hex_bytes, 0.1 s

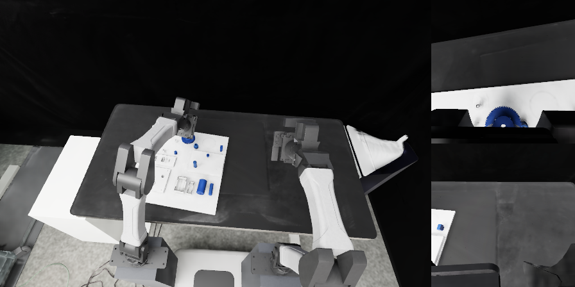R 268 707 437, 3 69 72, 100 1 -4, 72. L -105 841 614, 16 81 56, 96 0 -28, 29. Camera 913, 2 83 56, 100 -3 0

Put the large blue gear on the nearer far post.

80080080080080080006C7EC79480282D80C7D1FFF
